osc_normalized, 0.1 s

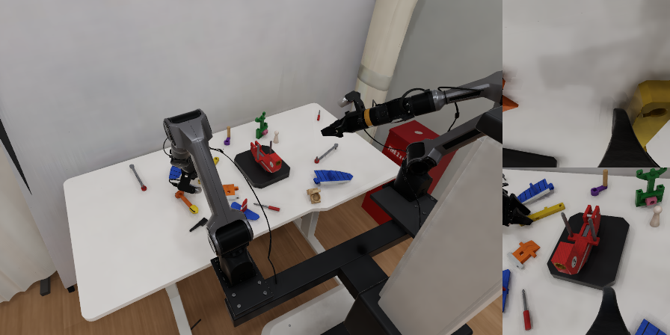R 226 -149 250, 68 42 -60, 38 -90 -19, 53. L 444 246 16, 34 -36 -87, 73 68 1, 38. Camera -392 449 840, 66 -33 -68, -45 -89 0

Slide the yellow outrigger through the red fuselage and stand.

[0.000, 0.000, 0.000, 0.000, 0.000, 0.000, -0.04, 0.000, 0.000, 0.000, 0.000, 0.000, 0.000, 0.23]
